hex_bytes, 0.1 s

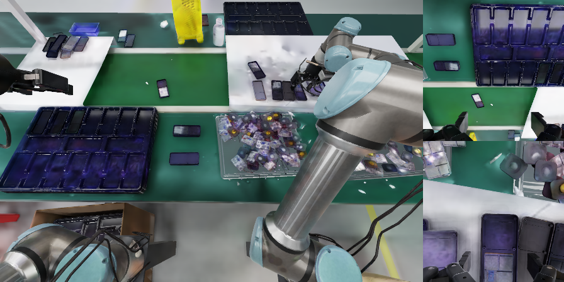R 434 686 642, -12 99 1, -99 -12 -9, 80. L -367 326 299, -1 87 49, -100 0 -1, 88. Camera 762, 0 89 46, 100 0 0

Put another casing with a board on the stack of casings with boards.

8008008008008008008C9800800800800800800000
